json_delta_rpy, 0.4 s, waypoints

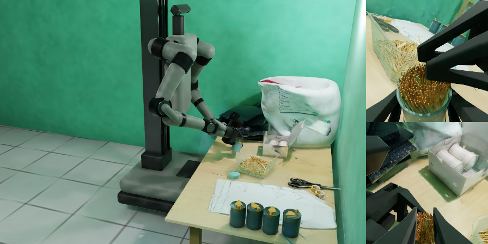R 357 42 115, 49 76 -42, 84 -54 0, 19. L 350 34 68, 56 -83 -5, -75 -53 40, 48. Base. Camera 687 -1746 848, -32 88 -34, 94 34 0

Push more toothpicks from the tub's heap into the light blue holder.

{"right": {"position": {"x": -0.4, "y": -0.1, "z": 4.2}, "rotation": {"roll": 0.2, "pitch": -0.3, "yaw": 0.2}, "grip": 0.22}, "left": {"position": {"x": -0.1, "y": 0.1, "z": 0.0}, "grip": 0.46}}
